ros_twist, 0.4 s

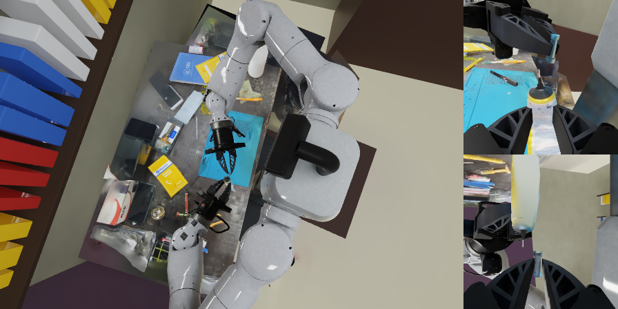R 168 53 198, -56 82 -12, -83 -55 10, 10. L 162 90 132, -16 -94 -29, -97 9 24, 26. Camera 126 130 1091, 6 -15 -99, -92 -40 0

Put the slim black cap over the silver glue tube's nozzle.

right_twist: {linear: {x: -0.011, y: 0.021, z: 0.046}, angular: {x: 0.42, y: 0.14, z: 0.12}}
right_gripper: {position: 0.000}
left_twist: {linear: {x: -0.022, y: -0.012, z: 0.028}, angular: {x: -0.51, y: -0.20, z: -0.40}}
left_gripper: {position: 0.000}
